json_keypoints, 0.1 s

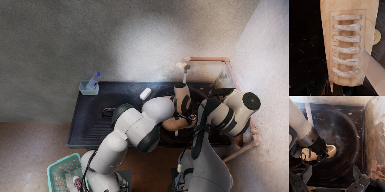R 296 -355 260, 38 0 -93, 0 -100 0, 89. L 350 -297 -18, -30 -29 -91, 94 6 -33, 11. Camera -132 36 1102, 55 -2 -84, -5 -100 -1
{"right": {"points": [250.5, -355.3, 370.7, 296.1, -300.5, 259.8, 296.0, -409.7, 259.6]}, "left": {"points": [386.5, -263.2, 90.9, 364.8, -296.5, -23.3, 336.0, -298.4, -13.2]}}

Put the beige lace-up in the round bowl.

{"right": {"points": [250.6, -355.5, 370.8, 296.2, -300.5, 259.9, 295.9, -409.7, 259.5]}, "left": {"points": [392.5, -270.4, 49.0, 369.0, -306.4, -63.5, 349.9, -307.0, -57.6]}}
